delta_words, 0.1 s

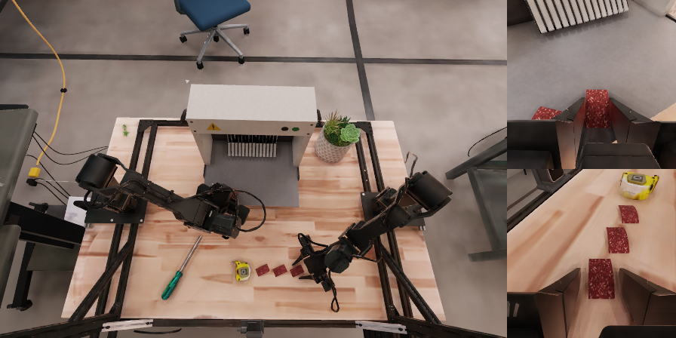R 159 922 44, -70 64 -31, -40 0 92, 41. L -71 852 286, 38 64 67, 87 0 -49, 25. Camera 932, 1 91 41, 100 -1 0

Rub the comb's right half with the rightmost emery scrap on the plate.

R open 1 L left 1 tipaway 1 close 25
